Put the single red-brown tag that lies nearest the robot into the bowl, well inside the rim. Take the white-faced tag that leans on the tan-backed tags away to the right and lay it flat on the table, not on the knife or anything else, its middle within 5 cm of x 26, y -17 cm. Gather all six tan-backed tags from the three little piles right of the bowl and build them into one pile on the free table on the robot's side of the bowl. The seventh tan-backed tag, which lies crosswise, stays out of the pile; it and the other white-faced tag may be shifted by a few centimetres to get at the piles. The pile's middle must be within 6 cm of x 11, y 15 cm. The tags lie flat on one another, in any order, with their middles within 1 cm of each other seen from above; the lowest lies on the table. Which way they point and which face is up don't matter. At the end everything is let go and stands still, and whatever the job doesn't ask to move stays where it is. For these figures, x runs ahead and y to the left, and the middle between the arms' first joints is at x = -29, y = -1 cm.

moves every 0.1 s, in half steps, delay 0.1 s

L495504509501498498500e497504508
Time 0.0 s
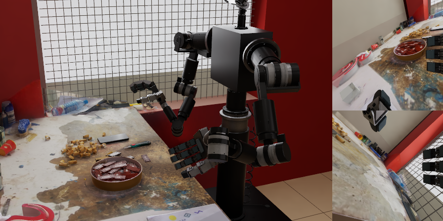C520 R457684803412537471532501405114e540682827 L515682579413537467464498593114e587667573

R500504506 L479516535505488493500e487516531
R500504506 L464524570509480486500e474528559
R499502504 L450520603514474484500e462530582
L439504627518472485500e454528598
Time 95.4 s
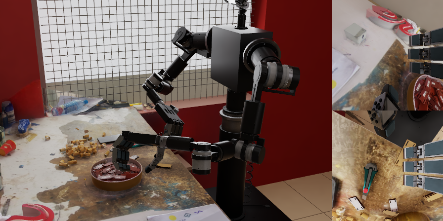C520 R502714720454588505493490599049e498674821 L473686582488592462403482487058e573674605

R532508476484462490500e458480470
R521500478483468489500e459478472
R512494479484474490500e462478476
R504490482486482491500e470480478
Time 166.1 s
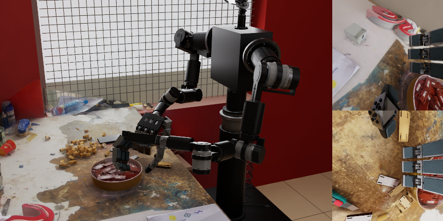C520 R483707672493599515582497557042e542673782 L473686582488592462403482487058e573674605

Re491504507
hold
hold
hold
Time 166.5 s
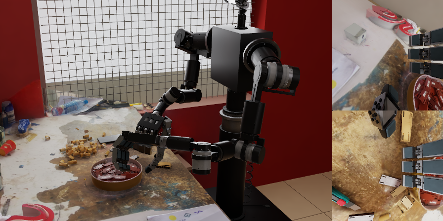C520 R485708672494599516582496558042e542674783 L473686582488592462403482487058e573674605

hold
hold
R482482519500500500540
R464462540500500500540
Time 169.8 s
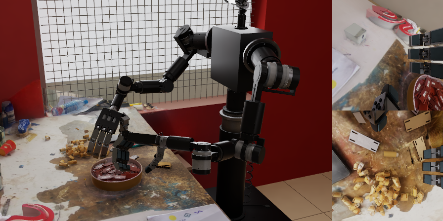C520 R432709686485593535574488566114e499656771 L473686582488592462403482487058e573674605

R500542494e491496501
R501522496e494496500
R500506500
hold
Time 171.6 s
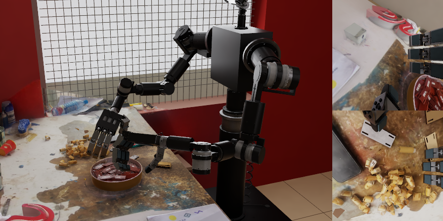C520 R429714696481591536575490565114e501661776 L473686582488592462403482487058e573674605

R500474500
R505468481498500495500
R512468462495500490500
R508480473496498494500
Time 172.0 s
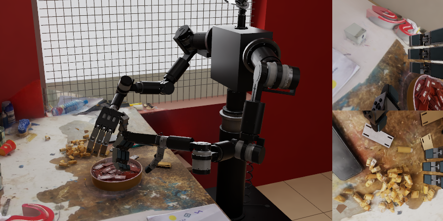C520 R430708693484592535575488565114e501660775 L473686582488592462403482487058e573674605

R501494492
hold
hold
hold
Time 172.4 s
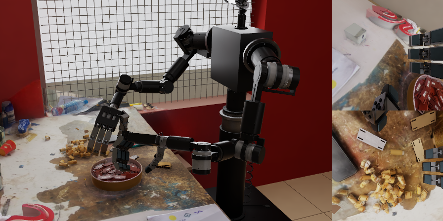C520 R431707691485593534574488566114e500658773 L473686582488592462403482487058e573674605

hold
R501514498e500500500
R502540494e497500501
R502546494e497500503
R501524498e497500503
R500504500
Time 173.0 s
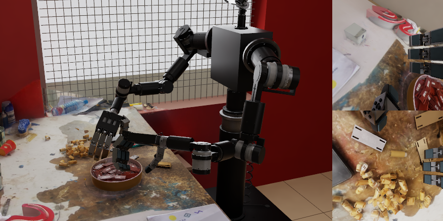C520 R431714690485593534574488566114e500658774 L473686582488592462403482487058e573674605

hold
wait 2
R498500512502502501500
R496500524503502503500
R494504528
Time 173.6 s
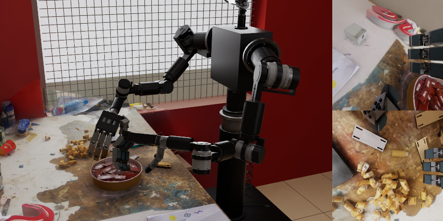C520 R430714693484592535575488565114e500659775 L473686582488592462403482487058e573674605

R496504522501500503500
R496502522
R498502523501500503500
R496502522503500503500
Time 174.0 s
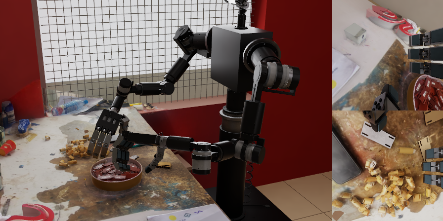C520 R429714697482592535575490565114e501661777 L473686582488592462403482487058e573674605

R498502518
R496500516501500503500
R498502512
R500502506
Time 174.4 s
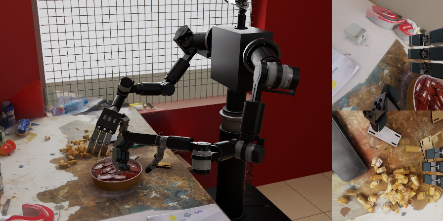C520 R429714700481591536575490565114e502663779 L473686582488592462403482487058e573674605

hold
R500472500
R500444500
R500464500
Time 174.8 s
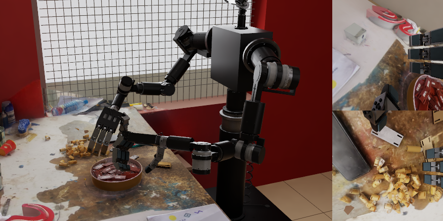C520 R429709702481591537576489564114e502663779 L473686582488592462403482487058e573674605

R500490500
hold
hold
hold
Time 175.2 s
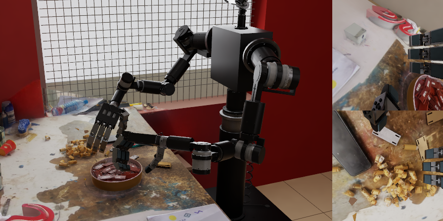C520 R428707702481591537576490565114e500662778 L473686582488592462403482487058e573674605

hold
R498498489499496502500e492496499
R491492465501490504500e469482497
R480488450504484508500e444468497
R462490459505484508500e429454497
R447498483508490507500e427450501
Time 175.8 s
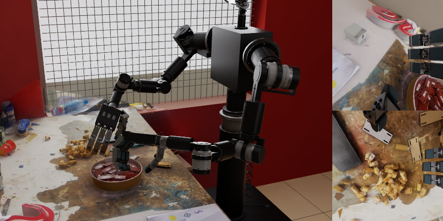C520 R426707693473589537568491572114e493657778 L473686582488592462403482487058e573674605

R441502504509496505500e438454505
R455502511505500504500e460470505
R478498507e484488503
R496500501
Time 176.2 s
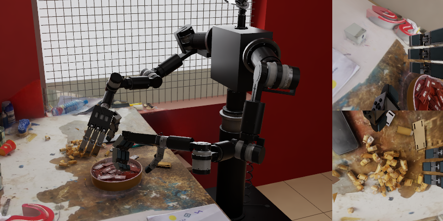C520 R416707694470587540568490573114e484650778 L473686582488592462403482487058e573674605

hold
hold
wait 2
R501512498e498498499
R499536496e496498501
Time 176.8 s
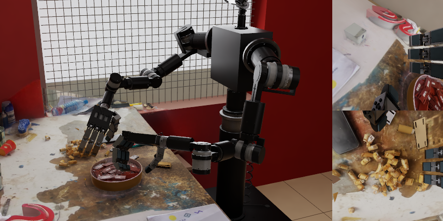C520 R417709694470586540568490573114e483650778 L473686582488592462403482487058e573674605

R499540497500504500500e495498502
R500518500e497500501
R500506500
hold
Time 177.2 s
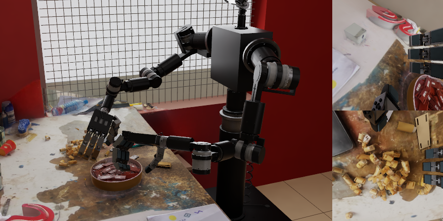C520 R416713693470587540569491572114e483650779 L473686582488592462403482487058e573674605

hold
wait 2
R504500506
R511500510
R514502516501488498500
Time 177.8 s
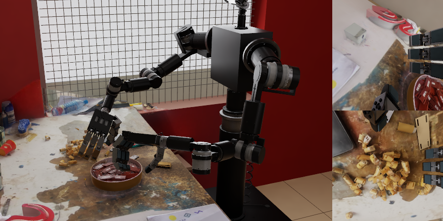C520 R418713694470587540569491572114e483651779 L473686582488592462403482487058e573674605

R515502518501480498500
R511500510501488498500
R509502510500488500500
R510500512500484500500
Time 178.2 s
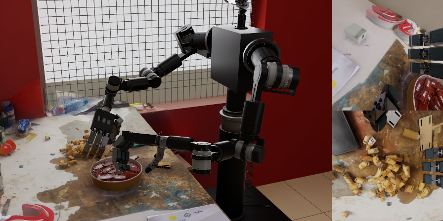C520 R419713697464586536560491580114e482650781 L473686582488592462403482487058e573674605

R509500510501488498500
R510500508501486498500
R509500510498484499500
R509500510499486497500
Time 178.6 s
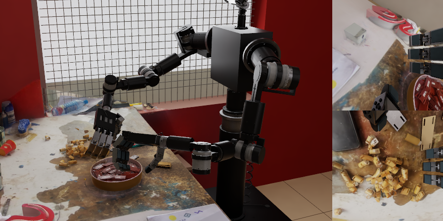C520 R421713699461586532551491586114e479648781 L473686582488592462403482487058e573674605

R510500508501488498500
R511498506501488498500
R510500508500488500500
R508500507500490500500
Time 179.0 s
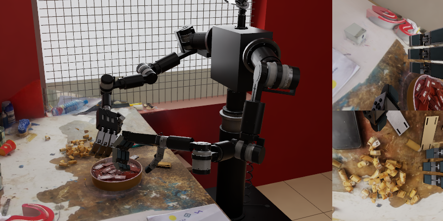C520 R423713700458586528543491590114e477645781 L473686582488592462403482487058e573674605

R507500505
R508500503
R508502503
R507502505
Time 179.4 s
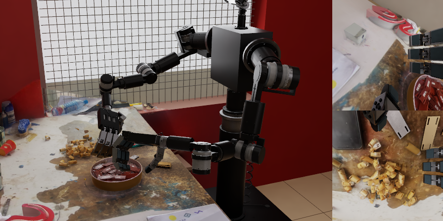C520 R424713701458586528541491591114e477645782 L473686582488592462403482487058e573674605

R507502505
R505502504
R506502502
R506500502
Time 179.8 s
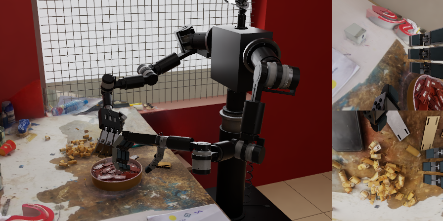C520 R425713701458586528541491591114e478647783 L473686582488592462403482487058e573674605

R506500502
R506502502
R506502502
R505500504
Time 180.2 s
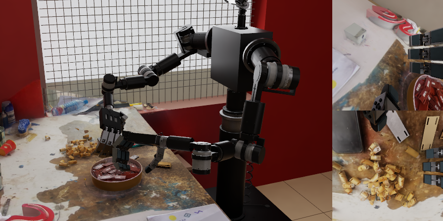C520 R426713701458586528541491591114e479649784 L473686582488592462403482487058e573674605

R505500504
R506502502
R504502501e506500494
hold
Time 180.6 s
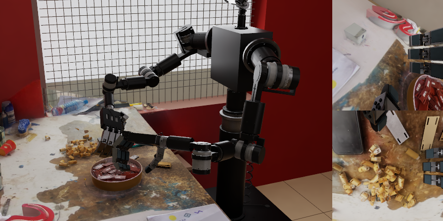C520 R427713702458586528541491591114e480650784 L473686582488592462403482487058e573674605

hold
hold
hold
hold
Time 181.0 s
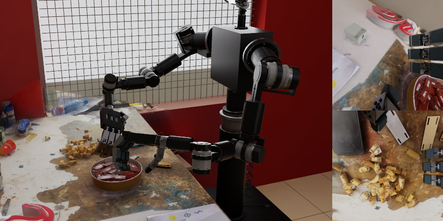C520 R427713702458586528541491591114e480651784 L473686582488592462403482487058e573674605

hold
R511500506
R521500512500498500500
R527504514
R519502511500498500500
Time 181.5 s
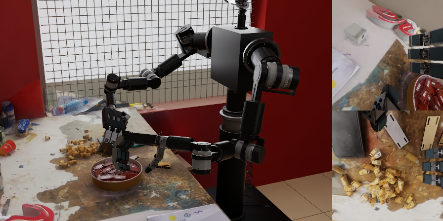C520 R431713704458586527540491591114e483654786 L473686582488592462403482487058e573674605

R519502511
R523502513
R525502513
R524502511
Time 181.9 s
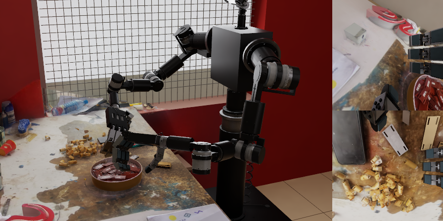C520 R435713706458586527539491591114e486659790 L473686582488592462403482487058e573674605

R524502511
R526502511
R527502514
R525502513
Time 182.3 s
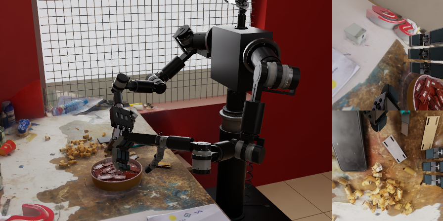C520 R440713708458586527540491591114e491664793 L473686582488592462403482487058e573674605

R525502513
R526502511
R526502511501502498500
R523502513
